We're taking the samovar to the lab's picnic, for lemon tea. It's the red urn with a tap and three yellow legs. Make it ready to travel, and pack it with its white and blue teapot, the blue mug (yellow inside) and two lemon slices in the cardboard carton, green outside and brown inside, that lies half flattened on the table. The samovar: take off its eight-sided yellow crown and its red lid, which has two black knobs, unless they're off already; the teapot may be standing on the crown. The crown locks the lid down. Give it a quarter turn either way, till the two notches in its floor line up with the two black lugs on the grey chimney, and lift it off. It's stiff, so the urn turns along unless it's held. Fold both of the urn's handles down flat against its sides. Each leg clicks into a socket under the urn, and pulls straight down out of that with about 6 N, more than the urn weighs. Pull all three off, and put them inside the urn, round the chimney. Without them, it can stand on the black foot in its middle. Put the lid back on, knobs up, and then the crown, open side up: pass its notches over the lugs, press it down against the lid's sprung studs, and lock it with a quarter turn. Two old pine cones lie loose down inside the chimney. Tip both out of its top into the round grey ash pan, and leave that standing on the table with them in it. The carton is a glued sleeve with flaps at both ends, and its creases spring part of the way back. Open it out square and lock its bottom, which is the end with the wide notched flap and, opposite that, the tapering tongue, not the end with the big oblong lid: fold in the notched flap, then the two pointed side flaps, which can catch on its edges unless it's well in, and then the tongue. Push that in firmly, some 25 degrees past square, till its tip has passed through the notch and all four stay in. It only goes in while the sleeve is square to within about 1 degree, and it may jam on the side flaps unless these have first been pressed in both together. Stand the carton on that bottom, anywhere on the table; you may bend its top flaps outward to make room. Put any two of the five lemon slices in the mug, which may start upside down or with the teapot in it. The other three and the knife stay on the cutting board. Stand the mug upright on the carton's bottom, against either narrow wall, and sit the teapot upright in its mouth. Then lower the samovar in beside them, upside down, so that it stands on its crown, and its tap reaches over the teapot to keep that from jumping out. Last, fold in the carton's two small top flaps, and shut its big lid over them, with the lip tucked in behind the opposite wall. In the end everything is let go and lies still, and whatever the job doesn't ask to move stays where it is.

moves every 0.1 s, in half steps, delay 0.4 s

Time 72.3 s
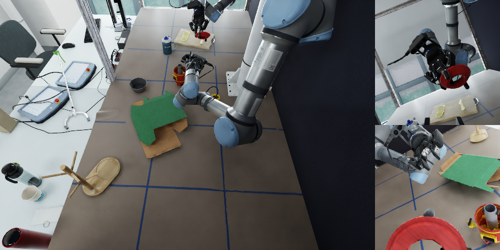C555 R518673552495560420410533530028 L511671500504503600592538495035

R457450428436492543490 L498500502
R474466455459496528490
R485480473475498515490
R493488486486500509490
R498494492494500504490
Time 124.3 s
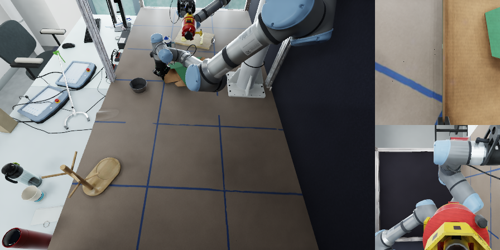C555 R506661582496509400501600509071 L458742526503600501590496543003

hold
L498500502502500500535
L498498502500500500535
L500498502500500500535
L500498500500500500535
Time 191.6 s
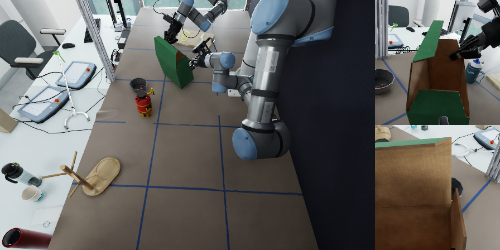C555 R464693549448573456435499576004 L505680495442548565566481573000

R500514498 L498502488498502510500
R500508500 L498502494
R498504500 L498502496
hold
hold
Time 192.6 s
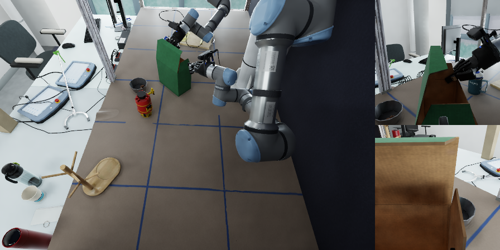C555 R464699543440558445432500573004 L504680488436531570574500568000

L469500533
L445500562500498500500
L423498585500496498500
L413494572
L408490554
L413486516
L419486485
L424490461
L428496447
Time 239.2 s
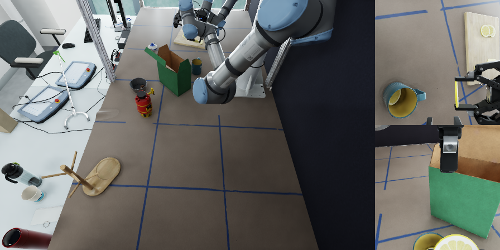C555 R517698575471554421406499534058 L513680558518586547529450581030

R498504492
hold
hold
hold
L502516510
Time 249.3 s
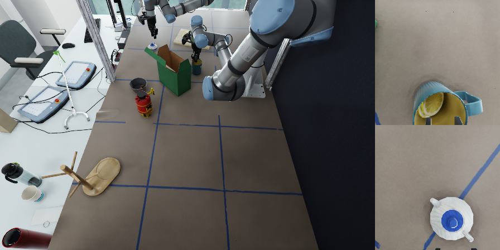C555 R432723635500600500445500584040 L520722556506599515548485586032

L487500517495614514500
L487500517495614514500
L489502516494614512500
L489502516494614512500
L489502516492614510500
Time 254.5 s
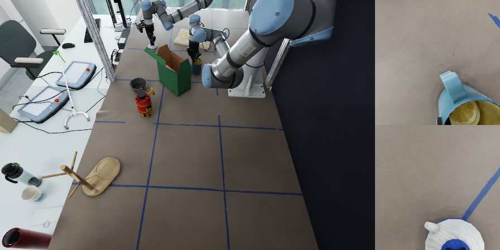C555 R427736632500600500446500584015 L515729562500600499574499433006

R538288462500480500490 L500274496500504500495
R549304428500462500490 L485282475500506500495
R558320400500446500490 L470290453
R564348363498426500490 L440334412500506502495
R569374339498414500490 L417376377500506502495
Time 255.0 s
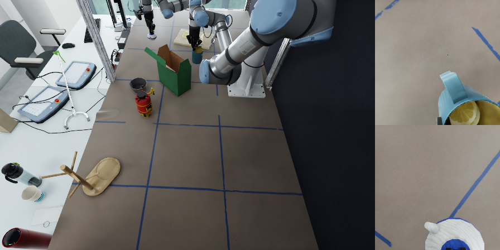C555 R430709630500600500445500583015 L514703563500600499573499432006

R575396321498404500490 L398424348500506502495
R578412307500398500490 L387460329
R580418303500394500490 L380482319498506500495
R580422301500392500490 L376494313
R574430315500400500490 L385498327
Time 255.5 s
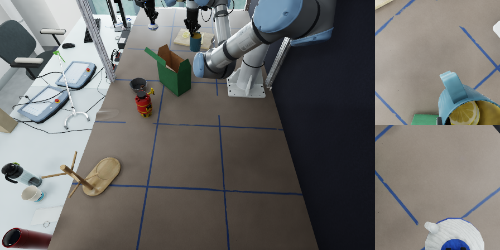C555 R438684615500600500423500564015 L508675554500600499571500430006

R569438331500410500490 L395502340500504500495
R555452368500428500490 L419502375
R542462398500446500490 L438500404
R527476433500464500490 L459500438
R518486459500480500490 L476500463
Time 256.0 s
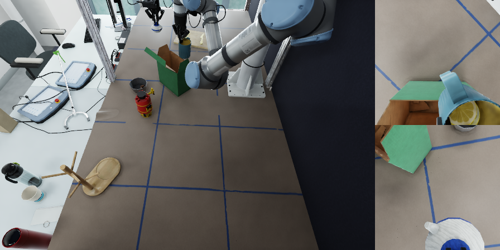C555 R449672587500600500401500515015 L491672528500600499569499428006

R511492476500488500490 L487500479
R507496486 L494498488
R504498490 L496498492
R504498492 L498498496
R502500494
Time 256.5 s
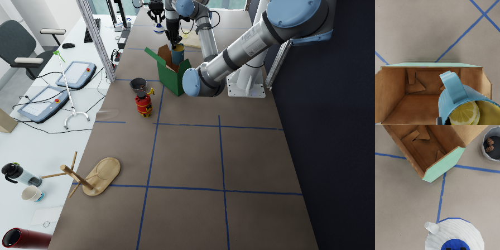C555 R454666573500600500401500489015 L482672515500600499568499427006

R502500496
hold
hold
hold
hold
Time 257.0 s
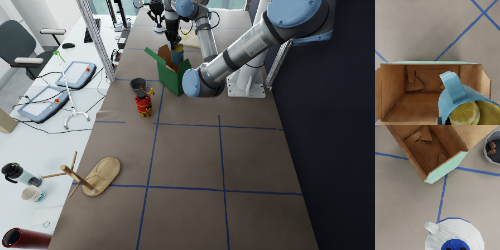C555 R455666572500600500401500486015 L481672514500600499568499427006

L500510498498502498495
L500520496
L500532496498504496495
L500544494498504496495
L500576496498504496495
L502606498
L502630498
L504648498
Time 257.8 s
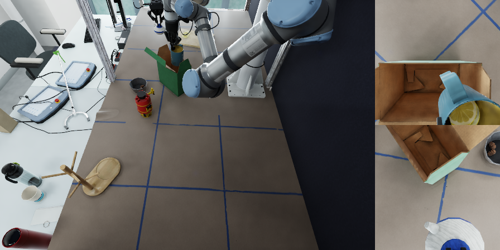C555 R455666571500600500401500486015 L481673513500600498568499426006

L504656498
L506660498
L506662498
L508662498
L512644498
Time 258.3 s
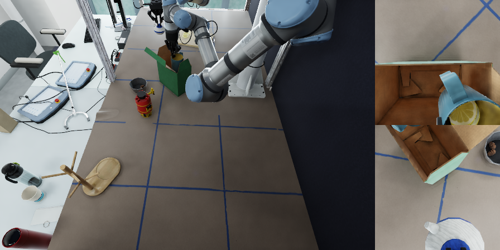C555 R455666571500600500401500486015 L481688513501600498566498425006

L516626495
L518602495
L518586495
L514570495
L510558498
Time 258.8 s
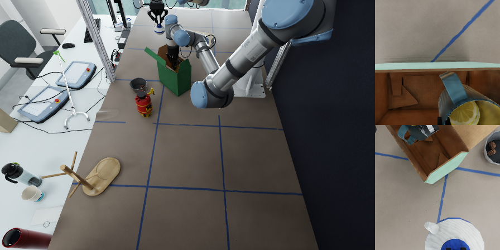C555 R455666572500600500401500486015 L482711513501600498566497425006

L506542498
L504528498
L502518500
L502510500
L502508500500500500525
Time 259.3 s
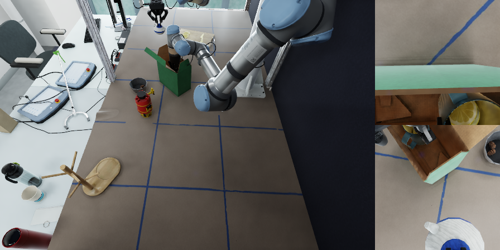C555 R455666572500600500401500486015 L484723512501600498566497425005

L502506500500500500525
L502504500500500500525
L502502500500500500525
L502502500500500500515
hold
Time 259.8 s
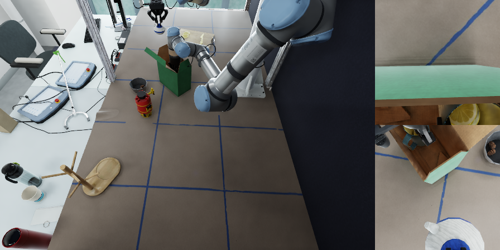C555 R455666572500600500401500486015 L484725512501600498566497425005

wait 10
L498468500
L498440500
L498382500
L498334500
L498296500
L500274500
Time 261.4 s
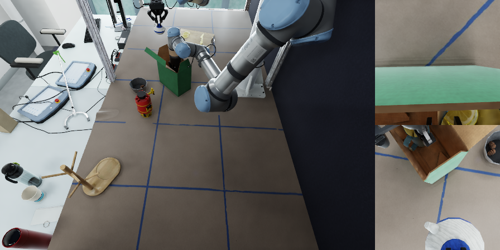C555 R455666572500600500401500486015 L484725512501600498566497425030

L500262500
L500256500
L491262486500484500540
L483268473500470500540
L461326440500432502540
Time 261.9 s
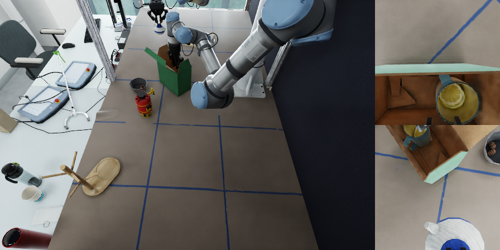C555 R455666572500600500401500486015 L484701512501600498566497425030

L442380410500398502540
L425430387500370504528
L415464371500352504511
L408486362500344502500
L406496358500340502500
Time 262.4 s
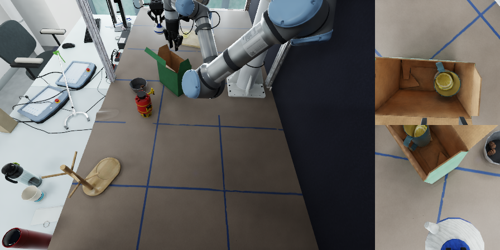C555 R455666572500600500401500486015 L482668509502600498575497434050

L406500358500338502500
L404502356500336502500
R511500476500492500490 L404504356500336502500
R524502451500484500490 L404504354500336502500
R546504400500470500490 L402506354500336502500
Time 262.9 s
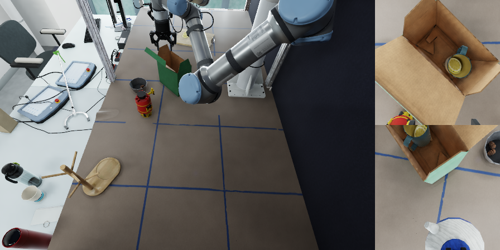C555 R455666572500600500401500486015 L469662490501600499600499503070

R566506359500456500490 L402508354500336502500
R581506327500446500490 L404540364500346502500
R590506308500440500490 L407572374502358502500
R594506298500436500490 L424616403502394500500
R596506294500434500490 L439652432502426500500
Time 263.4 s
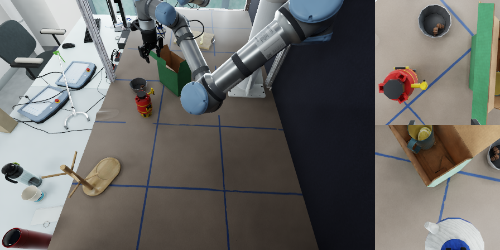C555 R457666566500600500402500481015 L455662469501600499563500577070

R590506310500438500490 L456660458500456500500
R583506326502444500490 L469658477500478500500
R565504365502456500490 L479630487500490500500
R550504396500468500490 L486602493
R533502433500478500490 L492568496
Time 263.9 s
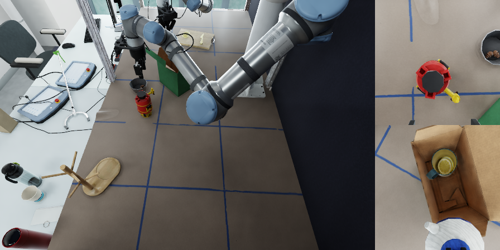C555 R470667538500600500412500452015 L442674453500600500503500600070

R520502459500488500490 L496542496
R511502478500492500490 L498524498
R506500488 L500512498
R502500494 L500508498
L500506498
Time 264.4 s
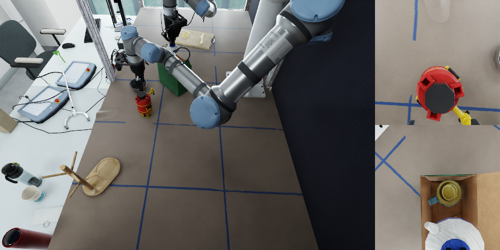C555 R479668519500600501425501434015 L439692451500600501497499600070

L500504498
hold
hold
hold
hold
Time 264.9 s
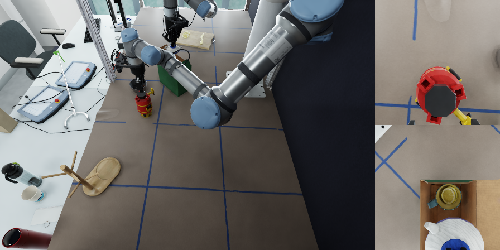C555 R480668517500600501426501432015 L439694451500600501496499600070

hold
R510516490
R519532479502502502490
R536558460
R548582448504502502490
R546604452
R538618460
R527626473
R517630485
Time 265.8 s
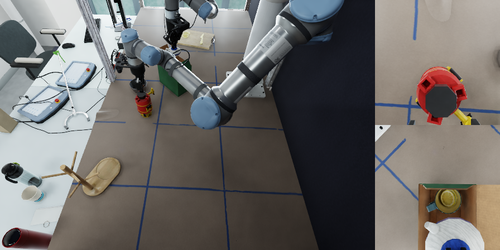C555 R482671514500600501426500432015 L439694450500600500496500600070

R512634492
R508634496
R506620498
R506606500
R506586500
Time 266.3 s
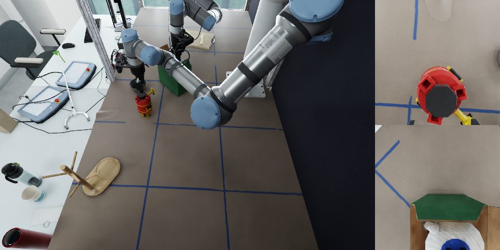C555 R488687508499600502426501433015 L439694450500600500496500600070

R506570500
R504558500
R504550500
R504536500
R502526502
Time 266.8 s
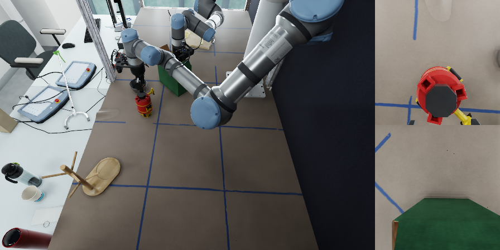C555 R489704507499600502426501433015 L439694450500600500496500600070

R502516502
R500510504
R500506504502500500514
R500504504502500500509
R500504504502500500509
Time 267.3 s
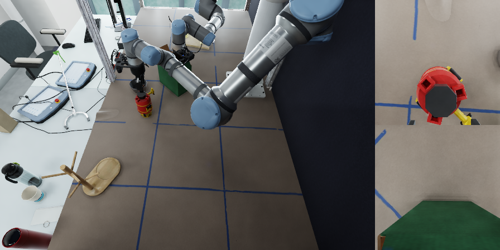C555 R489710507499600502426501433015 L439694450500600500496500600070

R500502502502500500509
R500502502500500500509
hold
hold
hold
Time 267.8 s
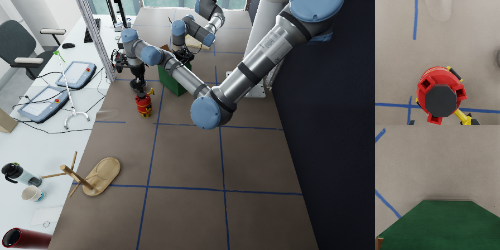C555 R489711507499600503426501433021 L439694450500600500496500600070

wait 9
R500470500 L490522500
R500442500 L480544501
R500384500 L476564501
R498332498 L476578501
R496296502 L484578501
R494274504500504500500 L490572500
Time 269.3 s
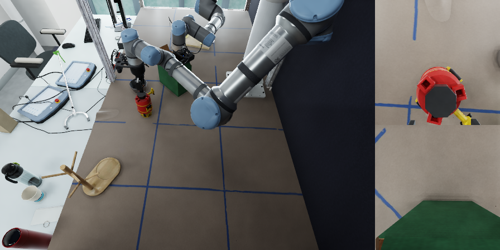C555 R489711507499600503426501433024 L439694450500600501496499600070

R460306544496532504476 L496554502
R425342579490558506476 L498536500
R389396619486586511476 L500524500
R364438644482606511490 L502514498
R349472662478618509483 L502510498
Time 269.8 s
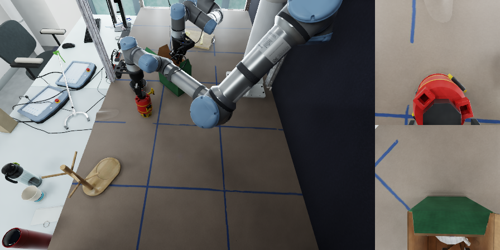C555 R489687508499600503426501433024 L435704450500600501496499600070

R341488671476622509500 L502508498
R337496675472626507500 L502506498
R335498677472626505500 L502504498
R333500679470626503500
R333500679468626501500
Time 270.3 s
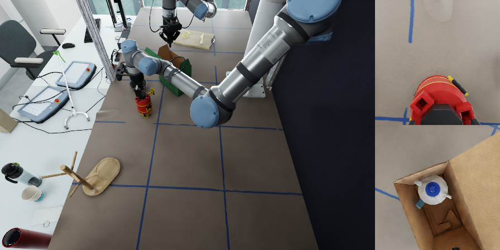C555 R473672524495600497404494471000 L435707451500600501496499600070

R347502664468616499500
R360502650470604497500
R391502619476582497500
R416502592482562497500
R446502560488540496500
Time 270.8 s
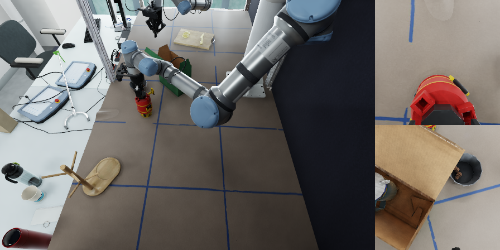C555 R448672550487598488407492536000 L435708450500600500496500600070

R468502537492524498500
R483500521496512498500
R490500510498506500500
R494500506
R496500504
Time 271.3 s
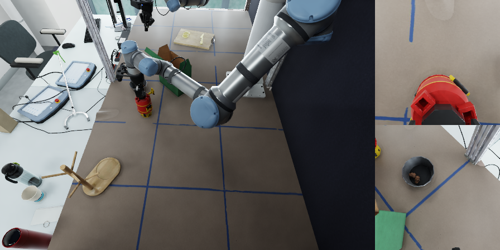C555 R432672567482597483429500571000 L436708450500600500496500600070

hold
hold
hold
hold
hold
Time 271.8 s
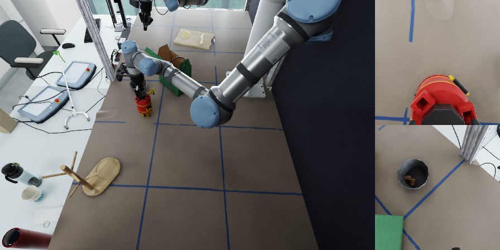C555 R431672569482597482432501574000 L436708450500600500496500600070

L500500500498500500460
L500500500498500500460
L500500500498500500460
hold
L500500502500502500460
L500502502500502500460
L502502502500502500460
